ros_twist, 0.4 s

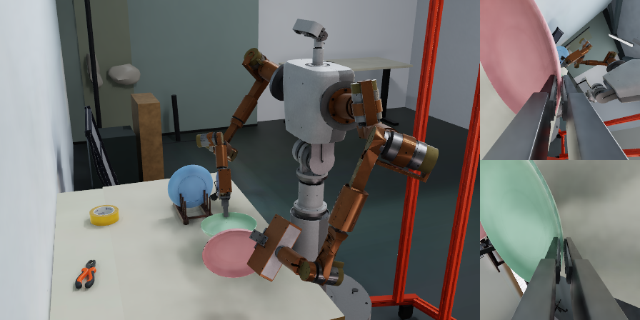R 350 93 115, 10 52 -85, -20 -83 -53, 3. L 386 476 234, 5 -99 -16, -60 -16 78, 3. Camera 854 1612 906, -32 -88 -34, -94 35 0

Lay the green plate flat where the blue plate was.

right_twist: {linear: {x: -0.014, y: 0.081, z: -0.085}, angular: {x: -0.07, y: 0.03, z: 0.00}}
right_gripper: {position: 0.000}
left_twist: {linear: {x: -0.015, y: 0.001, z: 0.000}, angular: {x: -0.17, y: 0.34, z: 0.05}}
left_gripper: {position: 0.000}
